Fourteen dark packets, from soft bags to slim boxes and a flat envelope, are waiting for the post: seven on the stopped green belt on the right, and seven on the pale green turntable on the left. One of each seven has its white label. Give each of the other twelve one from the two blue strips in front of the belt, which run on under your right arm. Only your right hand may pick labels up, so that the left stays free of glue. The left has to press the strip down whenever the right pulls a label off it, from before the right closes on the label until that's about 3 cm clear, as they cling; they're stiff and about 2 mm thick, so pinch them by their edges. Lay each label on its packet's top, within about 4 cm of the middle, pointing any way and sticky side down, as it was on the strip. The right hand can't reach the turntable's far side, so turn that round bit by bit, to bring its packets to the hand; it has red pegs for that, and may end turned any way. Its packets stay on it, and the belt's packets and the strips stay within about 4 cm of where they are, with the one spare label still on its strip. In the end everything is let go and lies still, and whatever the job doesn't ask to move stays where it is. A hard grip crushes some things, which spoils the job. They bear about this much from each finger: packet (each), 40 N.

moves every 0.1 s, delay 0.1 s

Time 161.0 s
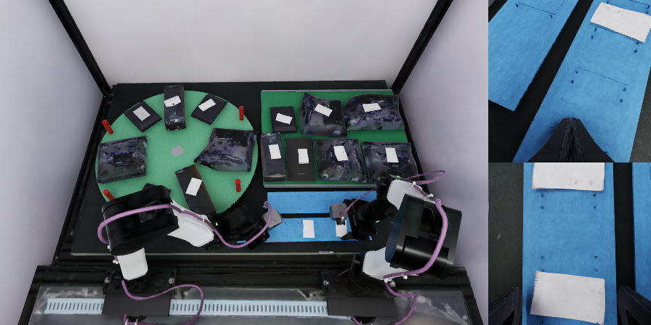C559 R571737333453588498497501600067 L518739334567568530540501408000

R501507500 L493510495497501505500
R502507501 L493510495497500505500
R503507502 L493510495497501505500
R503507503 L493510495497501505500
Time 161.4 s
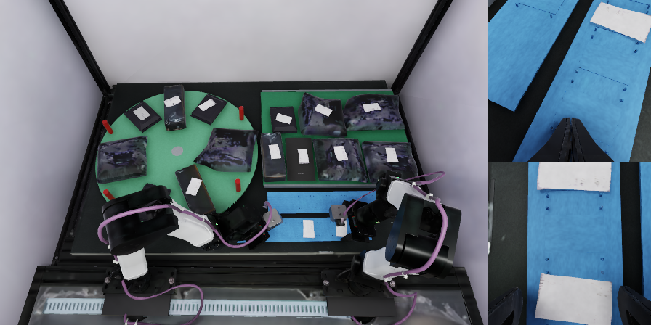C559 R570737332453588497497502600067 L518739334567568530540501408000

R503508503 L493510496497500505500
R503508504 L493510495497501505500
R503508504 L493510495497501505500
R503506504 L493510495497501505500
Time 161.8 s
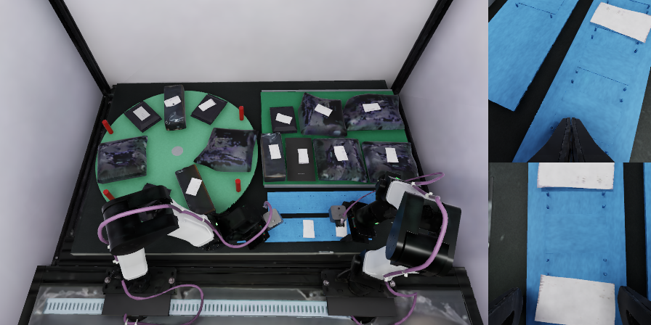C559 R570739332453588497497502600067 L518739334567568530540501408000

R503505504 L493510495497501505500
R503504503 L493510495497501505500
R503504503 L493510495497501505500
R503504503 L493510495497501504500
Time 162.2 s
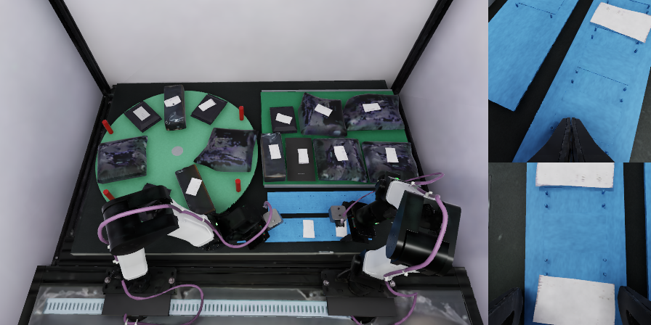C559 R570739332453588497497502600067 L518739334567568530540501408000

R503504503 L493510495497501504500
R503504503 L493510495497501505500
R503503502 L493511495497500505500
R502503502 L493511495497501505500
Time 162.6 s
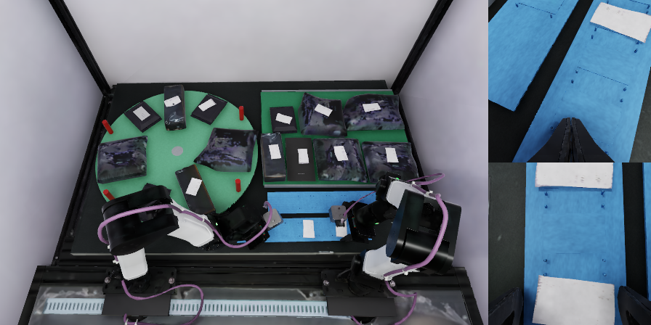C559 R570739332452587497497502600067 L518739334567568530540501408000

R503503502 L493511495497500505500
R503503502 L494510495497501504500
R502503502 L493510495497500505500
R503503502 L493510495497500505500
R503503502 L493510495497500505500
R503503502 L493510496497501505500
R503503502 L493510495497501505500
R503503502500500498485 L494510495497501504500
R503503502500500498485 L493510495497500504500
R503503501500500497490 L493510495497500505500
R503503499499500497495 L493511495497501505500
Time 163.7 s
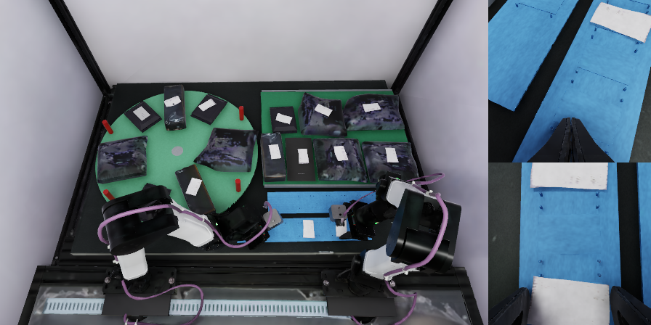C559 R570739333451587498497501600057 L518739334567568530540501408000

R503503499499500497495 L493511495497500505500
R503503499499500497495 L493510495497500505500
R504501499499499497505 L493510495497500505500
R505498499 L493510495497501504500
R505495499 L493510495497501504500
R505493500 L493510495497500505500
R505479500 L493511495497500505500
R505465500 L493511495497500505500
R504466500 L493510496497500505500
R500473498 L493510496497500505500
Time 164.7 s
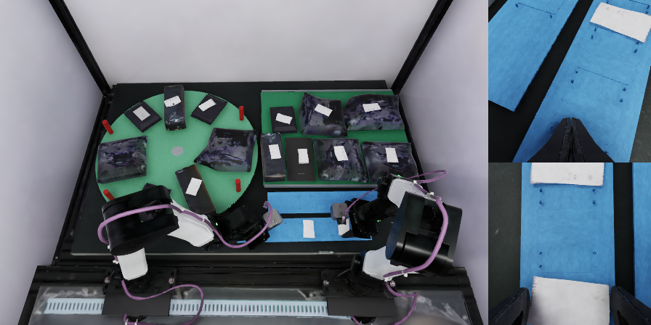C559 R572736334455589499497500600057 L518739334567568530540501408000

R496485492497500502500 L493510496497500505500
R495490490496500503500 L493510495497500505500
R496491494497500503500 L493510495497500505500
R496491496 L493510496497500504500
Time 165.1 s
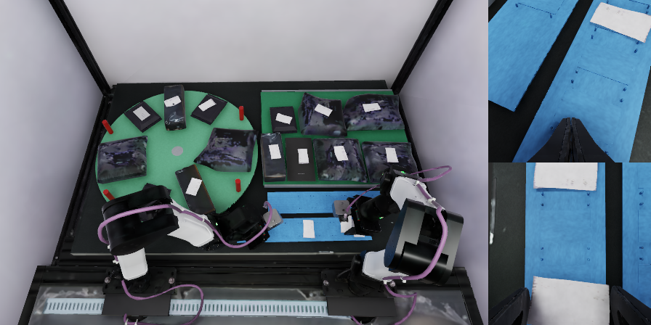C559 R572732334455589498496501600057 L518739334567568530540501408000

R498492499 L493510496497500505500
R498495500 L493510495497500505500
R498497500 L493510495497500505500
R499499501 L493510495497500505500
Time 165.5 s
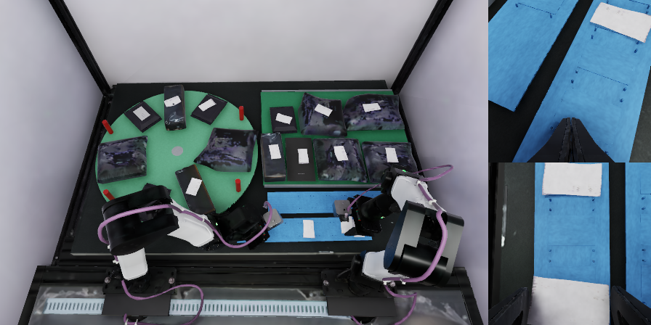C559 R572731333455589496496502600057 L518739334567568530540501408000

R499500502 L493510496497500505500
R499500502 L493510496497500505500
R499500502 L493510495497500505500
R499500502 L493510495497500505500
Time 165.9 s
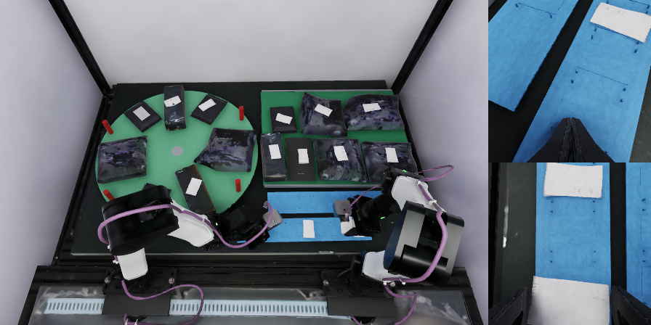C559 R572730332454589496496502600057 L518739334567568530540501408000

L493510495497500505500
L493510496497500505500
L493510495497500505500
L493510495497500505500
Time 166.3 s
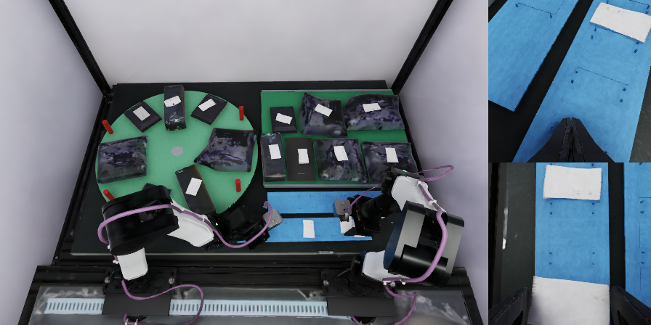C559 R571730333453588497496502600057 L518739334567568530540501408000

R498486503 L493510495497500505500
R496471504501501499500 L493510496497500505500
R494458505500502500500 L493510496497500505500
R493463500 L493510495497500505500
R486465497495503502500 L493510495497500505500
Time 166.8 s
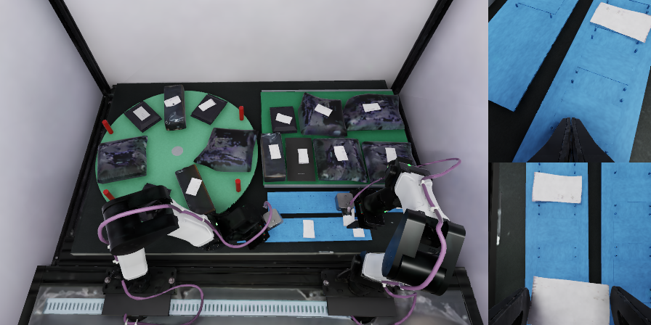C559 R572722337455589502497496600057 L518739334567568530540501408000

R481467497493504502500 L493510496497500505500
R478463501494505502500 L493510495497500505500
R472467509495507502500 L494507496497500505500
R467475513495508502500 L494503496497500505500
